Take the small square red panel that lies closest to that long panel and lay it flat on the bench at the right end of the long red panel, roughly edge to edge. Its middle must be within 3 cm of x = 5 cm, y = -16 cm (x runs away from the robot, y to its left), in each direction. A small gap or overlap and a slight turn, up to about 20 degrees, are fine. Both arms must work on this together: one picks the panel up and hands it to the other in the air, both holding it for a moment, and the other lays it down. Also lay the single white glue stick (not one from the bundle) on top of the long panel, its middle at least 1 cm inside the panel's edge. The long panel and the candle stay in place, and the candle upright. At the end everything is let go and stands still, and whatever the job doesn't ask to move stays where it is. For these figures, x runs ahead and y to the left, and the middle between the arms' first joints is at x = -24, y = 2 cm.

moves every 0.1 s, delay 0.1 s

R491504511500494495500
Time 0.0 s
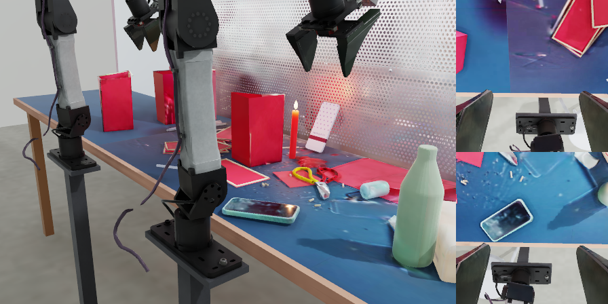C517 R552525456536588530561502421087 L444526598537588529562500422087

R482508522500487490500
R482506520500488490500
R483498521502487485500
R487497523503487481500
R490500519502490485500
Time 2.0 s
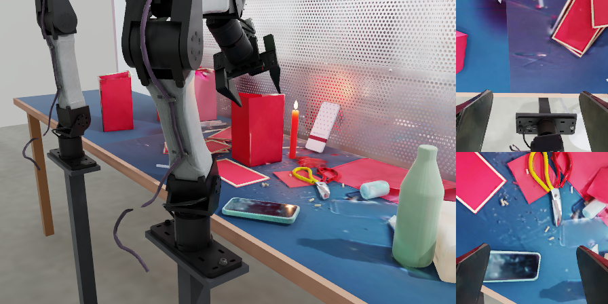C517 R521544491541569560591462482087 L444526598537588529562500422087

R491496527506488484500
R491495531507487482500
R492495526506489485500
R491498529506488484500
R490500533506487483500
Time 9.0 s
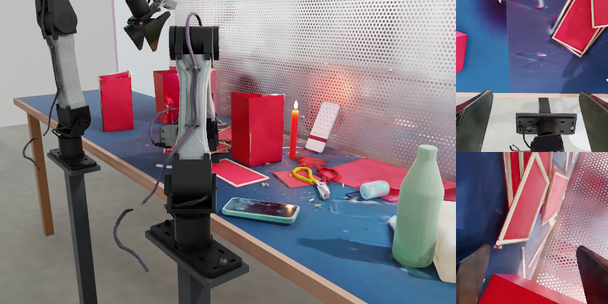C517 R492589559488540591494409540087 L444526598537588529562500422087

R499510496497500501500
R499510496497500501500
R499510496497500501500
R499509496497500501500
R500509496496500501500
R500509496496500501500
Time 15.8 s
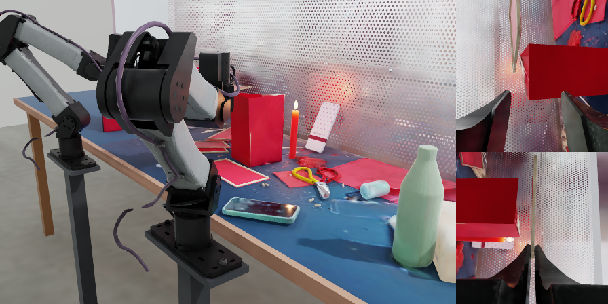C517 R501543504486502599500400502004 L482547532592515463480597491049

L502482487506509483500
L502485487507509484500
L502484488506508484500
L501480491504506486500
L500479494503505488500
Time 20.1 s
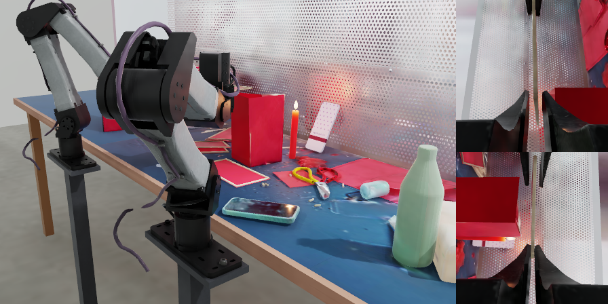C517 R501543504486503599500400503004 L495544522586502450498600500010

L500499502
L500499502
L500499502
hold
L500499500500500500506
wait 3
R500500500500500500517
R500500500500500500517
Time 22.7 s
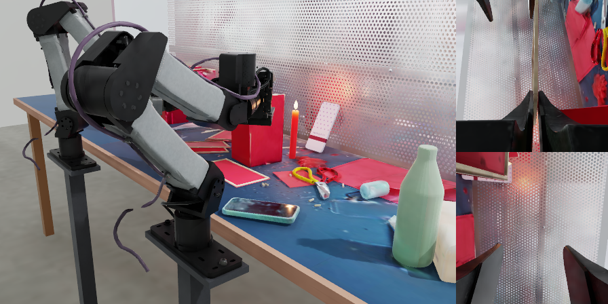C517 R529543495522503597501400502065 L499550514583510445493599507004

R527500483500511500500 L518529480507503506500
R525500481500511500517 L517531482507503507500
R527500479500511500517 L519531481508504507500
R535500471500515500511 L524537477509505508500
R525500479500511500500 L517534482507504507500
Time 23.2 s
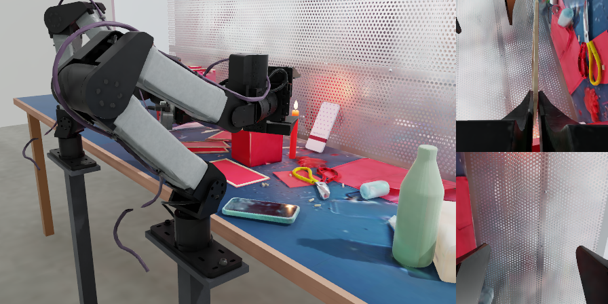C517 R542543486540503591502400502086 L507559506579520441487598516004

R521500479500510500500 L516537483508504507500
R522500476500511500500 L518538482508505508500
R530500468500515500500 L524541478509506508500
R521500476500511500500 L517536483507504508500
R518500477500510500500 L514539483507505508500
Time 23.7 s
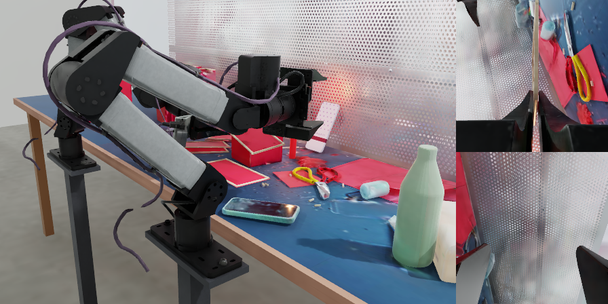C517 R553543475556503582502400502087 L515569500574531440482595526004

R517500476500510500500 L513539484507505508500
R518500473500511500500 L516540483507505508500
R515500477500509500500 L513540484507505509500
R511500483500507500500 L508535486506505508500
R506500491500503500500 L503532488504504506500
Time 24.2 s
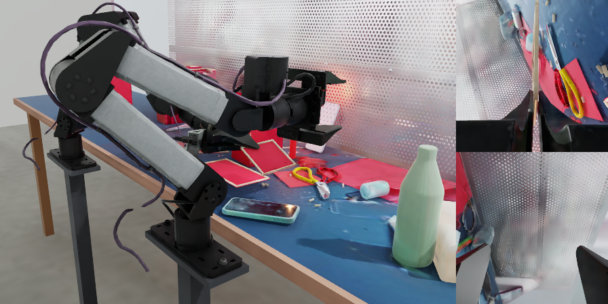C517 R560543466568503574502400501087 L522577496570539440477591533004

R503500496 L499532490503504505500
R501500498 L498532491502503505500
L498527492501503504500
L499522492500502503500
L500520492
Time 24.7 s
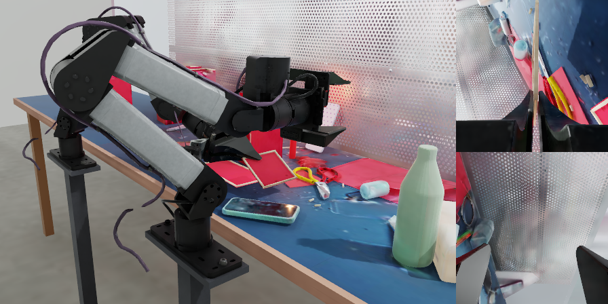C517 R561543464569503572502400501087 L522583495567544440475589537004

L500522491
L501522491
L501518492
L501513493
L501510493
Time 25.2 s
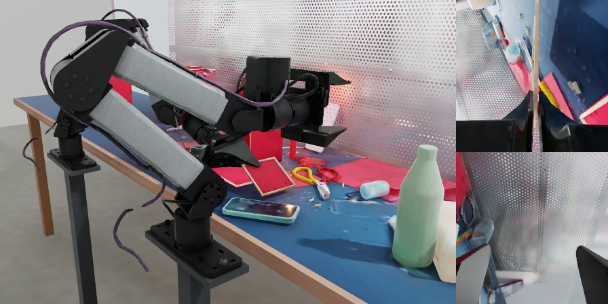C517 R561543464569503572502400501087 L522587494566545440473589537004

L501510493
L501511493
L501511493
L500510494
L500504496
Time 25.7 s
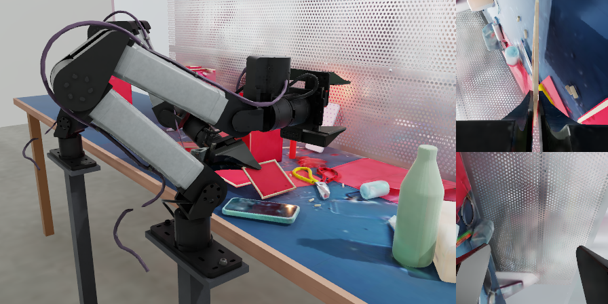C517 R561543464569503572502400501087 L522590493566545440473589538004

L501498497
L501497498
hold
hold
L499502499
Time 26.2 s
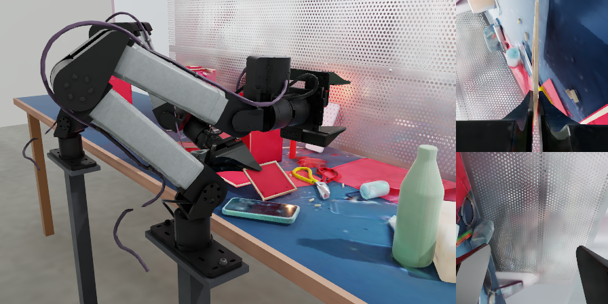C517 R561543464569503572502400501087 L522589493566544440474589537004

L499502500
hold
hold
hold
L499502500
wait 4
L499503501500500500514
L499505501500500500508
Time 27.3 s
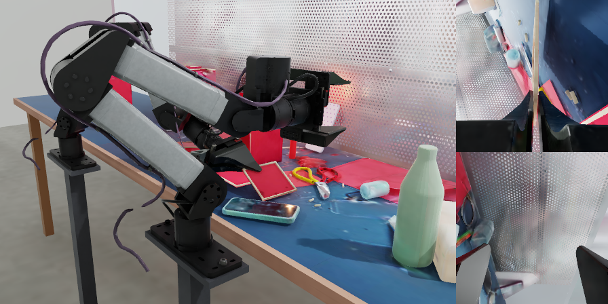C517 R561543464569503572502400501087 L522590492566544439474589537006

L498504503500500500522
L497502505500500500515
L495492509500500500511
L492485513
L487474518
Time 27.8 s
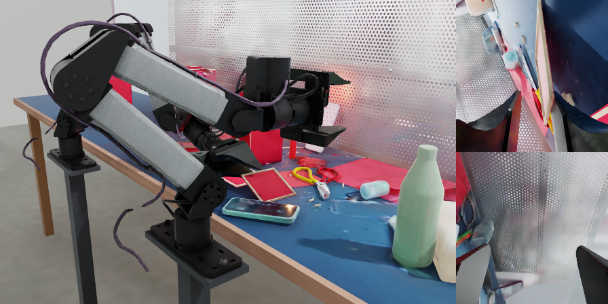C517 R561543464569503572502400501087 L522591492565545439474589537029

L484463524
L482443528
L481432529
L471447525498495504500
L462468521495490510500
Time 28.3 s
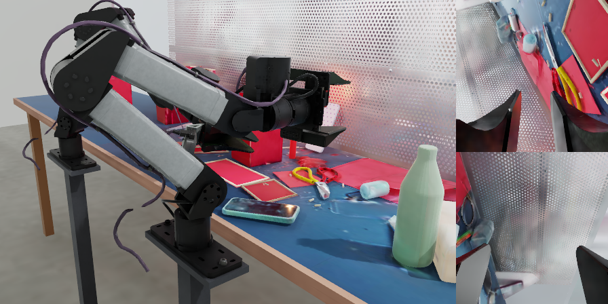C517 R561543464569503572502400501087 L519572499567541438476591534029

L456490519491486517500
L455502523489482520500
L456501524488479520500
L457498526488477519500
L458498528487477518500
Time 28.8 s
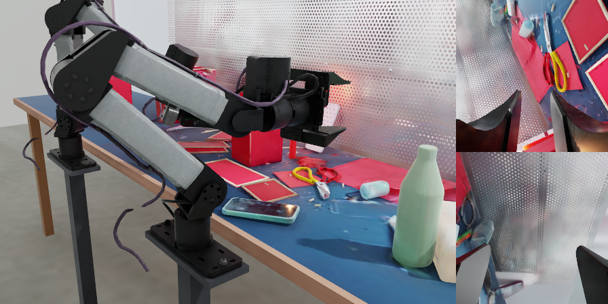C517 R561543464569503572502400501087 L506563504570543443459590517029

L458502530487476518500
L457508531488476519500
L457510530488476519500
L457512530488477519500
L457514531488476519500
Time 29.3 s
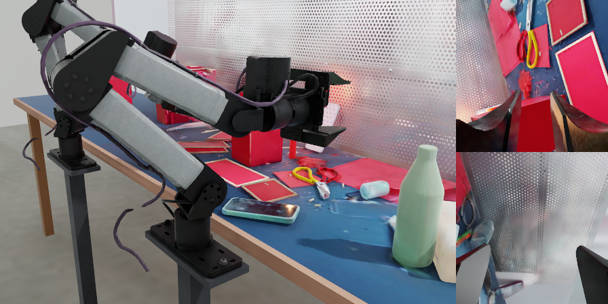C517 R561543464569503572502400501087 L493560511575546452443582490029

L458517531488476519500
L458520532487476520500
L459523531487477520500
L460525532488477519500
L462528532488476519500
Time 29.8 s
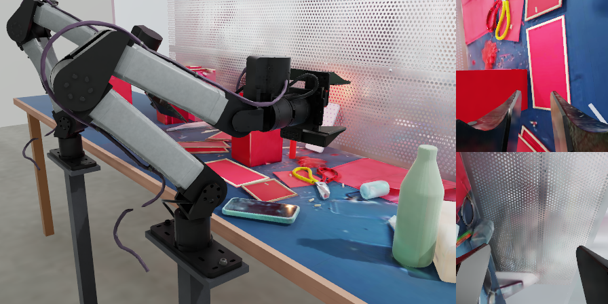C517 R561543464569503572502400501087 L481562517575553459434565462029

L463530532488476519500
L466533529488476519500
L468535527488476518500
L472537524488476518500
L475537522488476518500
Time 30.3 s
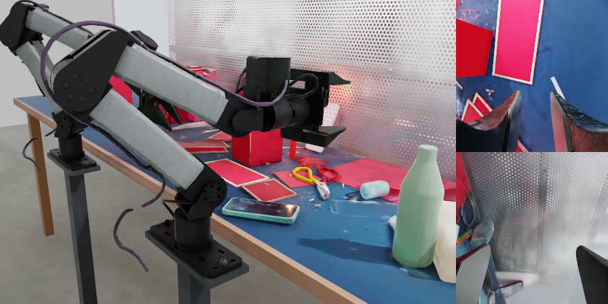C517 R561543464569503572502400501087 L471570524572562467435542437029

L480536520488476517500
L484536517488477516500
L486532514492482514500
L490528512493484512500
L493521510494485509500
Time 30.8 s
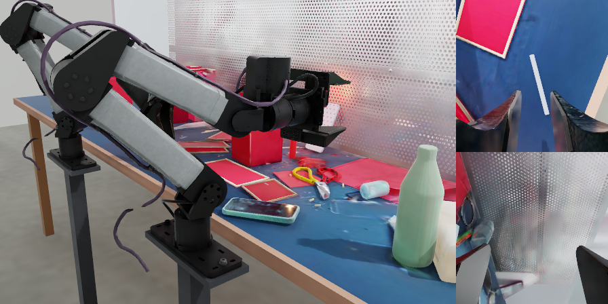C517 R561543464569503572502400501087 L467581528566570473446520418029

L495520510494485508500
L496517509495487506500
L496515509496488506500
L496515509496488506500
L496515508495488507500
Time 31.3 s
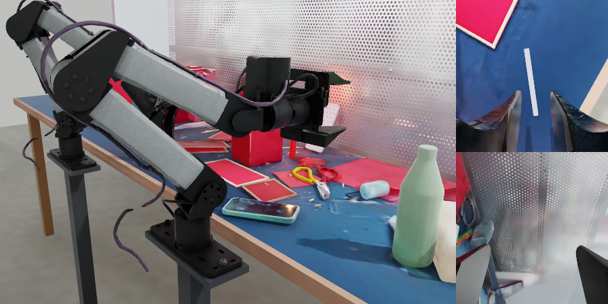C517 R561543464569503572502400501087 L467586529562575475455508411029

L497514508495487506500
L498511507496489505500
L498506506498492502500
L499503507500495501500
L499501507500496499500
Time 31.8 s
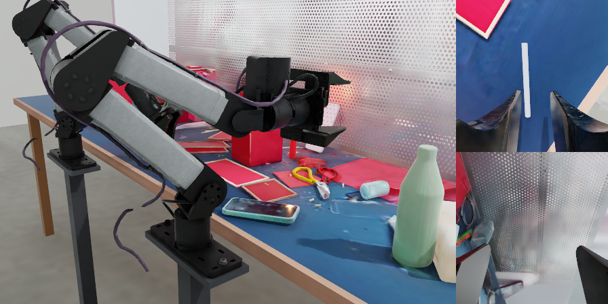C517 R561543464569503572502400501087 L466590529558578477464499407029

L499501508501497499500
L498501508501497499500
L497501507
L497502506
L497502505
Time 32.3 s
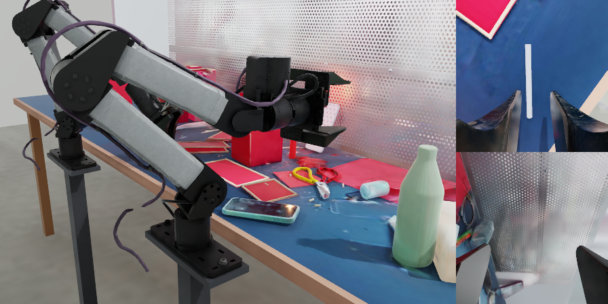C517 R561543464569503572502400501087 L467590529559577477465499406029

L497501504
L499499503
L500498502
hold
hold
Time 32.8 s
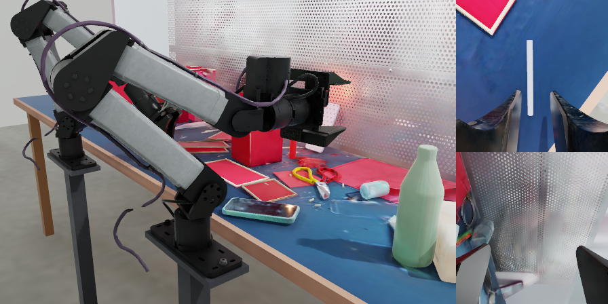C517 R561543464569502572502400501087 L466590530560577478466499406029

hold
hold
L505505501500499500500
L509509502
L509510502
L506514501500499502500
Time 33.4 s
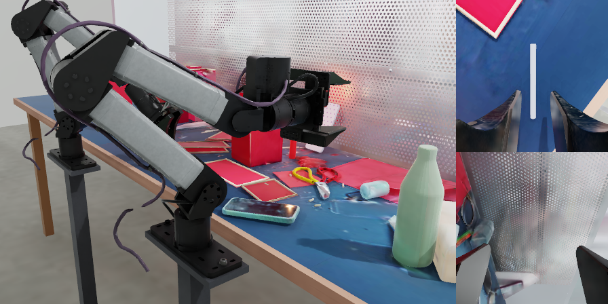C517 R561543464569502572502400501087 L467590531561577479467500406029

L503514500
L502515500
L501515500
L501514500
L501514499
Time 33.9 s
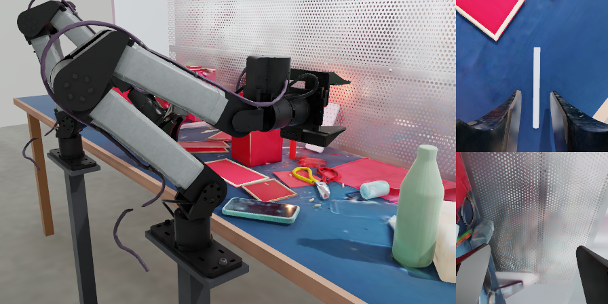C517 R561543464569502572502400501087 L468594531561577479468500405029

L501513499
L500510499
L500507499
L500506499
L499506499
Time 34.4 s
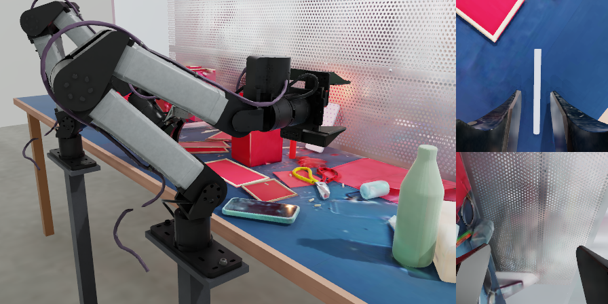C517 R561543464569502572502400501087 L469596531561576479468500405029

L499507499
L498506500
L499504499
hold
hold
